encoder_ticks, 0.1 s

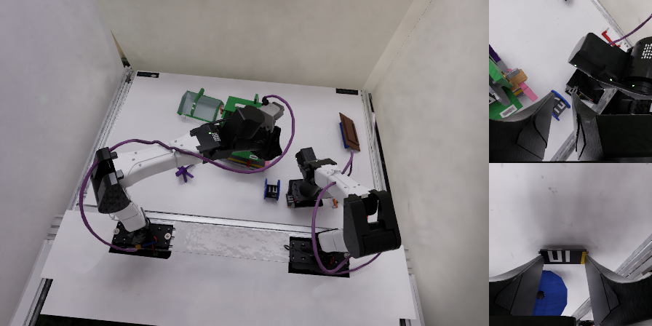R joints 17 80 39 -49 1 97, 183 -215 18, 0 -2 -100, -98 -18 0, 54. L joints -58 96 88 -21 0 -24, 252 -120 252, 46 -73 -50, -67 -66 35, 25. Camera -161 -50 922, 47 3 -88, 10 -99 2
2240,2959,2490,1491,2060,3156,54,1383,3145,3045,1806,2052,1777,25

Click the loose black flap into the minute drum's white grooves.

2240,2959,2491,1491,2060,3155,13,1381,3139,3042,1802,2046,1773,25
